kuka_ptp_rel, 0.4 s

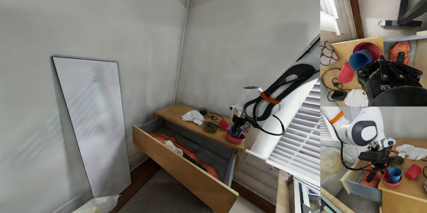R joints -50 7 14 -150 -26 161 -16, 361 -261 60, -1 -15 -99, -5 99 -15, 1. Camera 245 522 461, 72 -60 -36, -62 -78 8

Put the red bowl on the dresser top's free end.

PTP_REL {A1 0.08, A2 -0.06, A3 -0.10, A4 -0.07, A5 -0.44, A6 -0.01, A7 0.11}
GRIP(17.6)
